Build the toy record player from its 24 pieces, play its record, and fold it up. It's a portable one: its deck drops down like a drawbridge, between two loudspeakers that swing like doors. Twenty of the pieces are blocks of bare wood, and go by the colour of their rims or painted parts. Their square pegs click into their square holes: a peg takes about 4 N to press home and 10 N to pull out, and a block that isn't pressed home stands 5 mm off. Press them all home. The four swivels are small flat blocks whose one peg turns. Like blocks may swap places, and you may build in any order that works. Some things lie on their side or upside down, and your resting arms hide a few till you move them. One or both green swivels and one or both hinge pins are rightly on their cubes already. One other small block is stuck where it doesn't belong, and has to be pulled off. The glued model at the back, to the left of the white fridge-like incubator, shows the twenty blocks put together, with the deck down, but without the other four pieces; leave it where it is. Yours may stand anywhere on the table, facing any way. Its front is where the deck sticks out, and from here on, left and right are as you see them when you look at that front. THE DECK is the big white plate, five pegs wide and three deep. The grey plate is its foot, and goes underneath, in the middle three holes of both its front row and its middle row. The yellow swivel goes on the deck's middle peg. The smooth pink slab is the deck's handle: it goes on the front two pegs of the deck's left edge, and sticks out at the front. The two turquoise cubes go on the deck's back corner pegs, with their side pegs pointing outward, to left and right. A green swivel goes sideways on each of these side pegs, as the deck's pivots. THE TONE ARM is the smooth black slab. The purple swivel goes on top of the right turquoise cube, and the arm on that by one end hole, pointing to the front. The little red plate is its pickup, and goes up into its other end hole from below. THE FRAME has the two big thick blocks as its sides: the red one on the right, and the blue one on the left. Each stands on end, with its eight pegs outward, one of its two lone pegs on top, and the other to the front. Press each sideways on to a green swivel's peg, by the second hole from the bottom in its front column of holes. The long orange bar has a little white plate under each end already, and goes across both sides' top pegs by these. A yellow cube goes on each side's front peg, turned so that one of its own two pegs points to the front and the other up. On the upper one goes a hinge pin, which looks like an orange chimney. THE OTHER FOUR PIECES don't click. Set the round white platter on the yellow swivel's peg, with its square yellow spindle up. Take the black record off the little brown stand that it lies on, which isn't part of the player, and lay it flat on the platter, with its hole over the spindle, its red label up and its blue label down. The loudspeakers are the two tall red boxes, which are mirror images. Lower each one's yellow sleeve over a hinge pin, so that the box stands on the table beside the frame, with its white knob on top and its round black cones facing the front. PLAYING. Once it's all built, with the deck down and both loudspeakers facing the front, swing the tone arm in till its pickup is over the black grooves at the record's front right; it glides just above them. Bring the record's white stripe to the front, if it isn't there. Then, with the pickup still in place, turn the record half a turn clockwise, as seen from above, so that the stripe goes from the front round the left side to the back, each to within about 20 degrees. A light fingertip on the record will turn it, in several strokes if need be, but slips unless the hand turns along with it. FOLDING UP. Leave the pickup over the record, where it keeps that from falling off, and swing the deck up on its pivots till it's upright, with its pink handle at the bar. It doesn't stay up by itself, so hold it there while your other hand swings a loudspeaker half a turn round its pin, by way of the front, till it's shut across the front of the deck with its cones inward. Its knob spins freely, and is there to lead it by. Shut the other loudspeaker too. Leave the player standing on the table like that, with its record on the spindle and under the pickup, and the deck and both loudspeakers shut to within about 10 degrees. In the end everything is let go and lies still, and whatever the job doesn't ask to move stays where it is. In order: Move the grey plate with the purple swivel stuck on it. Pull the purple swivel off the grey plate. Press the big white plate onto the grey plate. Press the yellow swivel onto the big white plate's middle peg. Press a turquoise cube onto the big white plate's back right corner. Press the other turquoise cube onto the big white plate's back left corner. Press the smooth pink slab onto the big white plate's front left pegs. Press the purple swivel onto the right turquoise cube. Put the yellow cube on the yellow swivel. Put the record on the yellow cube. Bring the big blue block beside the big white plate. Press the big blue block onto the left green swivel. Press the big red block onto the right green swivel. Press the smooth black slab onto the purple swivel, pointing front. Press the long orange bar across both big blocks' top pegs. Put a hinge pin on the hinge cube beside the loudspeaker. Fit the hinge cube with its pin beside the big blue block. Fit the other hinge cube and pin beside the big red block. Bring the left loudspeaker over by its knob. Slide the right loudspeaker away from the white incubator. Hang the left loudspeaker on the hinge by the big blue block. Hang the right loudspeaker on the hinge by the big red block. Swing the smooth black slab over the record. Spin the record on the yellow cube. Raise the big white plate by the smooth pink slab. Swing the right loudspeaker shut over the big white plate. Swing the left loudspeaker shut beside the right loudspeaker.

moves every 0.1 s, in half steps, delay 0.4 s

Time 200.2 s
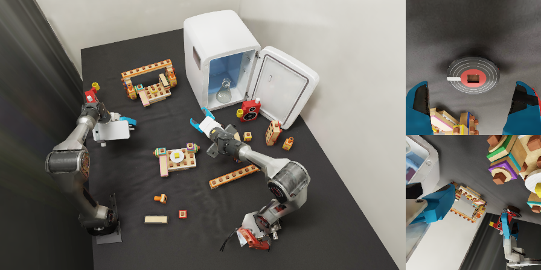C559 R502723415469560574434543438055 L406744415500594535400500499124

L502522507
L502518505502500501500
L503512503
L504506501
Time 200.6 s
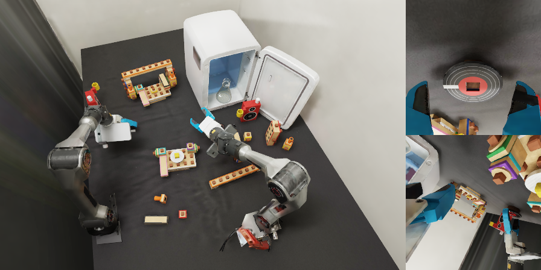C559 R502723415469560574434543438055 L406750416500594535400500499124

hold
hold
hold
hold
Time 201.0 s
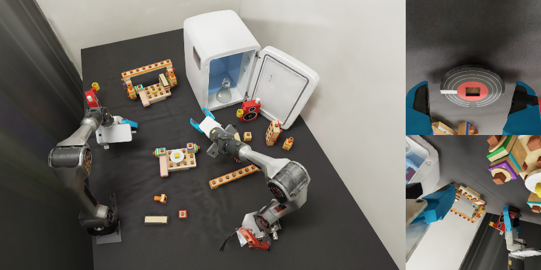C559 R502723415469560574434543438055 L406752417500594535400500499124

hold
hold
hold
hold
L498500499499500502460
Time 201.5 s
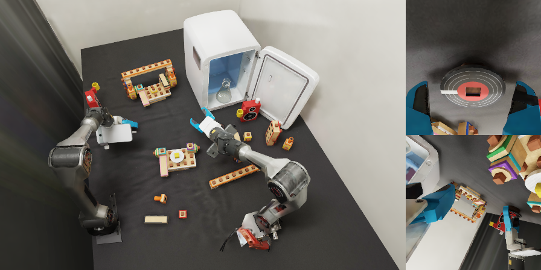C559 R502723415469560574434543438055 L407752417500594535400500498124

L498500499499500502460
L500500500500500500460
L500500500500500500460
L500500500500500500460
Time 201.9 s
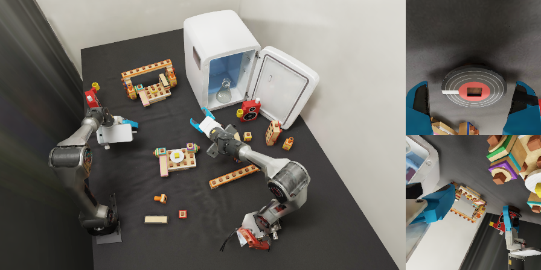C559 R502723415469560574434543438055 L407752417500594535400500498110

L500500500500500500460
hold
hold
hold
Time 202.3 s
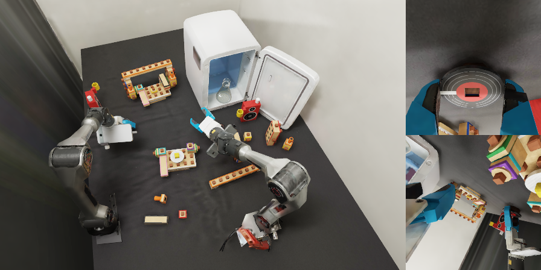C559 R502723415469560574434543438055 L407752417499594535400500499094

hold
L503464499500502500490
L508428496
L550398491502522501490
L592378489506540502490
L631390474507558503490
L654410459506566500490
L662432443504572501490
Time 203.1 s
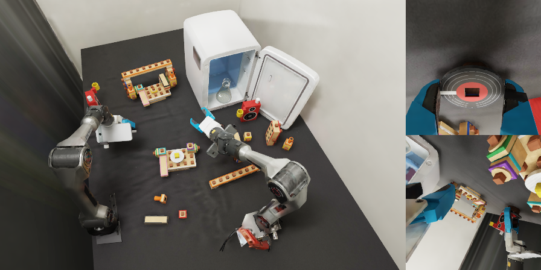C559 R502723415469560574434543438055 L408746416500594534400500500094

L662444432504574501490
L658454420504576501490
L653462410503576499490
L646478394500578500490
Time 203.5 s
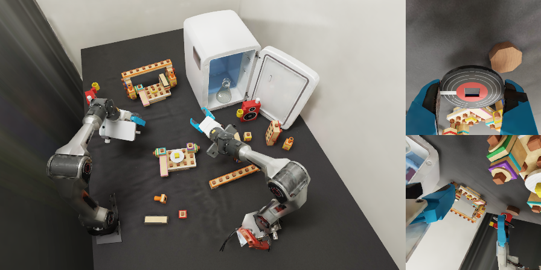C559 R502723415469560574434543438055 L430733411510594534406498534094

L638492381498578499490
L623508375496574499490
L610516377496570499490
L587530394496558499490
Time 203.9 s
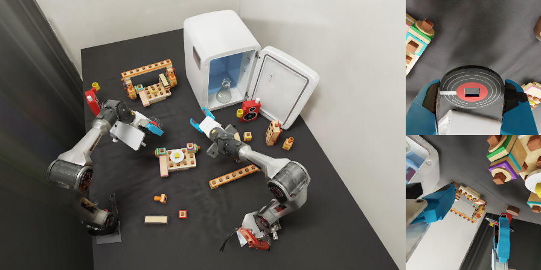C559 R502723415469560574434543438055 L455728398523593528429496570094

L568540410496548499490
L541544447499530497490
L526546476501516496490
L513530494501506496490
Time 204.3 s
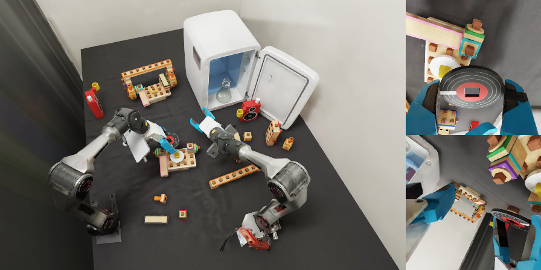C559 R502723415469560574434543438055 L475733377531594513465499594094

L509514499
L509500499
L507496498
L508496496
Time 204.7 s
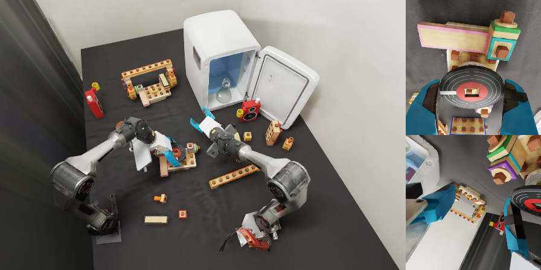C559 R502723415469560574434543438055 L478740372532594510474499597094

L508496496
L505496498
L505498498
hold
hold
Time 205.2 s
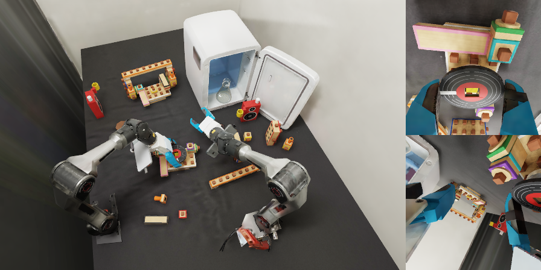C559 R502723415469560574434543438055 L478740372533594510474499597094

hold
hold
L497500501502498501490
L497502503502496501490
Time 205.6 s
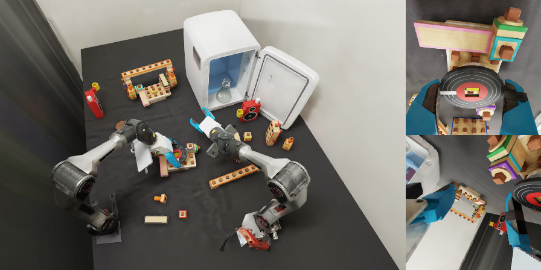C559 R502723415469560574434543438055 L479740371533594509474499597094

L497504503
L497506503
L497506503
L497506501
L496506500
L496508500
L496508499
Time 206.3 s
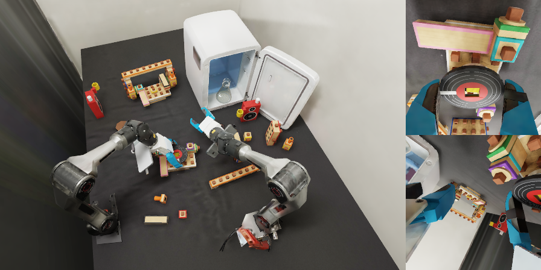C559 R502723415469560574434543438055 L479741371533594510474499596094

L496508499
L496506499
L497506497
L497506497
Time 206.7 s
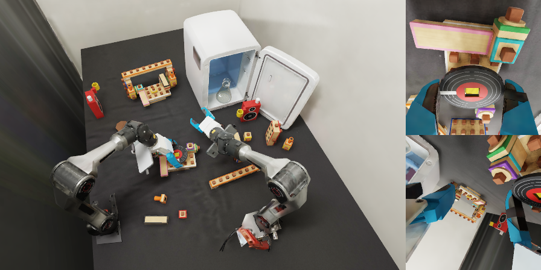C559 R502723415469560574434543438055 L479741372533594511473498596094

L496504499
L497504497
L497504497
L497504497
L497502497
hold
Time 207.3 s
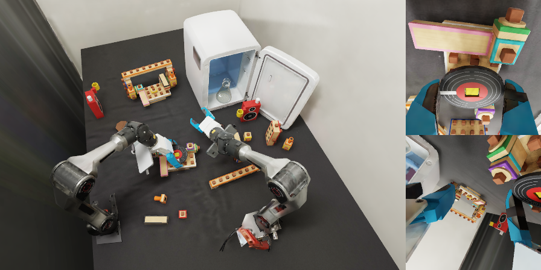C559 R502723415469560574434543438055 L479742372533594511473498596094

hold
hold
L500512500
L502522501
L502522501
L502514501
L502506501
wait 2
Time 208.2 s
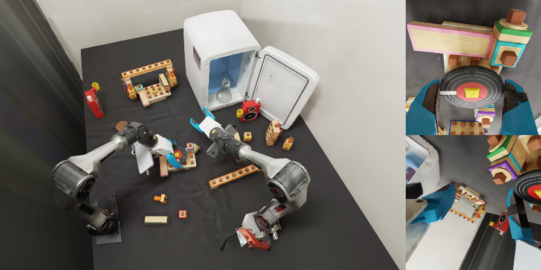C559 R502723415469560574434543438055 L479744372533594511473498596094

hold
L502502501498500499527
L502500501498500499527
L502500501500500500522
L501496503
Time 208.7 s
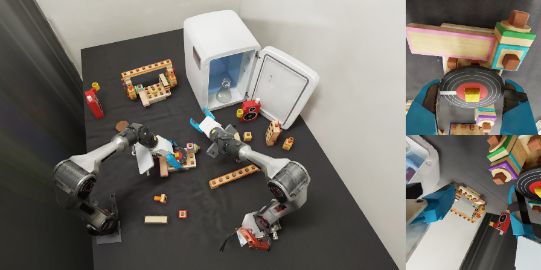C559 R502723415469560574434543438055 L479745372533594511473498596094

L500494504
L500496504
L501496503
L501496503
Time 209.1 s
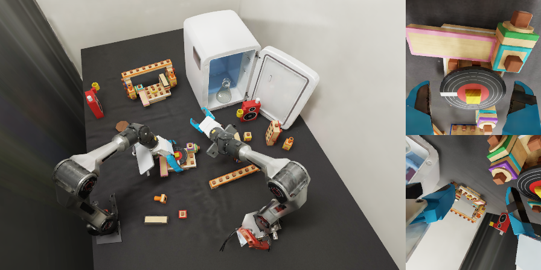C559 R502723415469560574434543438055 L479745372533594510473499596119

L501496503
L501496503
L501496503
L501496503
L501496503
L501496503
L501496503
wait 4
R533496504497512503514 L490466498
R566490506494522504514 L479432499
R610490498489536507508 L445414533523518513500
R640496490485546507500 L415414568545536528500
R654512466478550509500 L389432604562556545500
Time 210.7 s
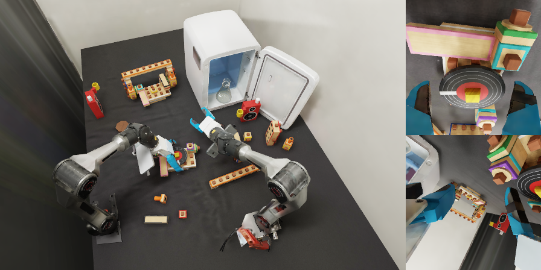C559 R502723415469560574433542438061 L479744372533594511473498596119

R656526447471550510500 L376444620571564554500
R640540418463546514500 L371478612562570564500
R626550398460544517500 L373502604553570569500
R591562382456536522500 L389538574533562566500
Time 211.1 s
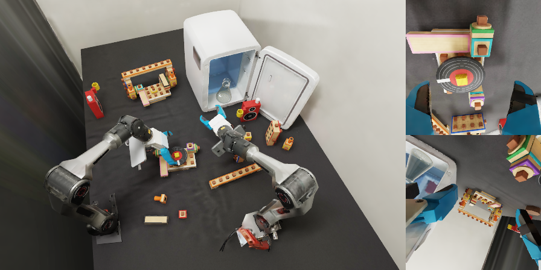C559 R522719415484563576418535454068 L470730380526594524490478597119

R565568377455530524500 L405566548518554560500
R532574390461520524500 L433578520503538544500
R513576407466514522500 L453578506497528531500
R501574445478508513500 L472554500496516518500
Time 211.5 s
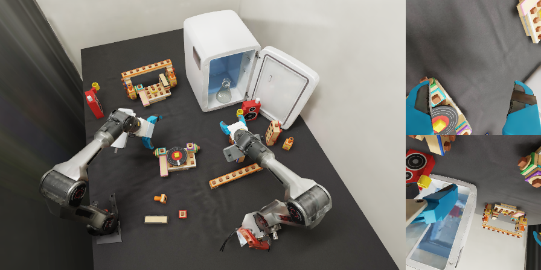C559 R543723401496576565406518473068 L450727396508588547537454580119

R498568478488504508500 L483534500497508509500
R497544497 L491520501498502506500
R496526505 L492516499
R495516502 L493518497
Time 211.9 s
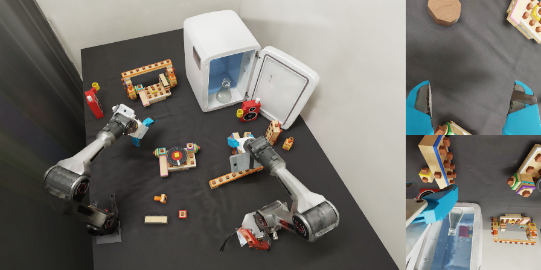C559 R548735385492586550402501482068 L441737398499588547560462571119

R496516500 L497518497
R498516499 L497516497
R498514499 L499510497
R498508499 L498504499
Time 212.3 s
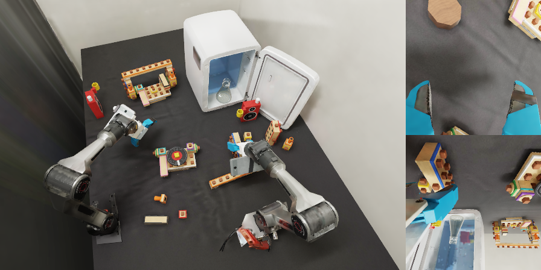C559 R547737385490586550402499483068 L441738399498588547561463570119

R498504499
hold
hold
hold
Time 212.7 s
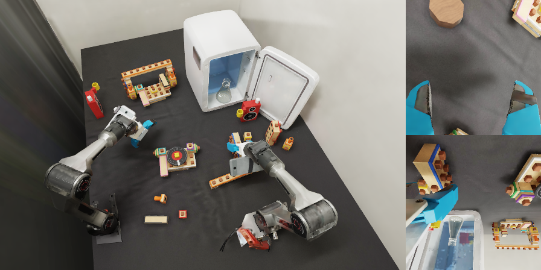C559 R547739385490587549402499482068 L440739398498589546561464571119

R499512502
R500524506
R498532510
R500532513
R501528513501500498500
R504524512
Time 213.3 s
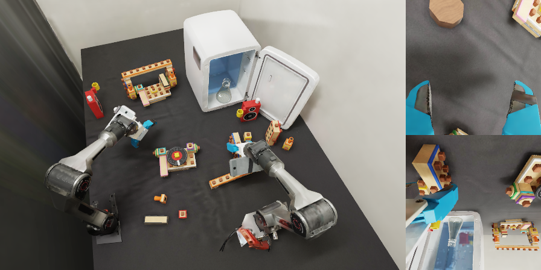C559 R547741385490587549402499482068 L440739398498589546561464571119

R505518510
R505514508
R506506507
R507502505
